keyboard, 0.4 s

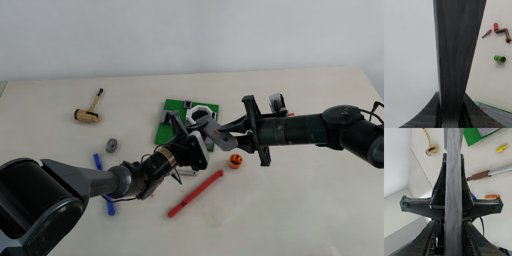R 81 485 313, -83 50 26, 34 81 -48, 28. L 31 546 374, 64 18 75, 34 81 -48, 16. Camera 714, 0 83 56, 100 0 0

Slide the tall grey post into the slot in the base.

R> d18 r10 s5 L> x11
